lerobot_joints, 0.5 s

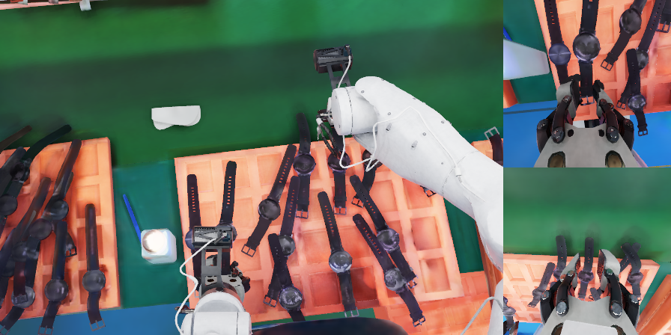R joints 2 -68 -25 -58 25 30 42, 581 -177 77, 31 2 -95, 5 -100 0, 32. L joints 95 -80 -51 -122 99 33 -76, 300 77 74, 50 -6 -86, -9 -100 1, 20. Camera 191 37 1280, 24 -2 -97, -10 -99 0
{"right_j1.pos": 1.9, "right_j2.pos": -68.4, "right_j3.pos": -25.1, "right_j4.pos": -57.7, "right_j5.pos": 24.7, "right_j6.pos": 30.1, "right_j7.pos": 42.2, "right_grip.pos": 26, "left_j1.pos": 95.4, "left_j2.pos": -80.3, "left_j3.pos": -50.6, "left_j4.pos": -122.1, "left_j5.pos": 98.7, "left_j6.pos": 33.0, "left_j7.pos": -76.1, "left_grip.pos": 17}

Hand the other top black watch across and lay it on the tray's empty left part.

{"right_j1.pos": -1.6, "right_j2.pos": -70.6, "right_j3.pos": -25.3, "right_j4.pos": -53.0, "right_j5.pos": 24.5, "right_j6.pos": 27.8, "right_j7.pos": 40.6, "right_grip.pos": 27, "left_j1.pos": 96.0, "left_j2.pos": -80.0, "left_j3.pos": -50.8, "left_j4.pos": -119.0, "left_j5.pos": 96.4, "left_j6.pos": 32.7, "left_j7.pos": -71.6, "left_grip.pos": 0}
